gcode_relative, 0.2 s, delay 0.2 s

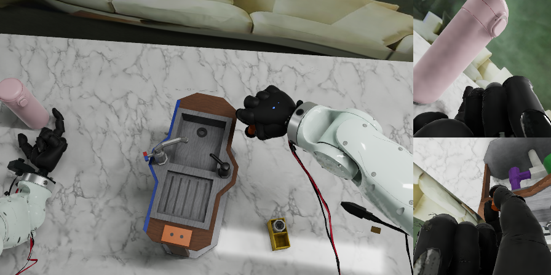R 498 -96 282, -30 44 -85, -89 -45 8, 11, tips 22 -139 182, 14 -157 180, -10 -138 116, 11 -132 107, 20 -121 92. L 553 445 89, 71 71 -1, 71 -71 0, 85, tips -37 105 195, -31 207 200, -10 135 108, 3 134 100, 19 124 93. Camera 168 -31 1122, 34 3 -94, 8 -100 0

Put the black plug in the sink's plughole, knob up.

T1 G91 G1 X1.7 Y29.6 Z0.3 A-0.8 B-0.8 C2.8 S0.0
T2 G91 G1 X0.0 Y0.0 Z0.0 A0.0 B0.0 C0.0 S86.4
